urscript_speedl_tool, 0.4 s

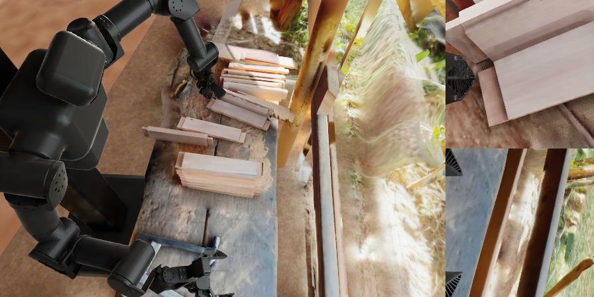R 35 996 131, 81 57 14, 19 -3 -98, 108. L -74 1128 1026, 6 96 27, -70 23 -67, 0. Camera 1156, 0 85 53, 100 0 0

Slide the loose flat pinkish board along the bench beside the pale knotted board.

speedl(in_tool([0.000, 0.000, 0.000, 0.00, 0.00, 0.00]), a=5) # right
rq_move(0) # right
speedl(in_tool([0.096, -0.004, -0.010, 0.00, 0.02, 0.03]), a=5) # left
rq_move(255) # left
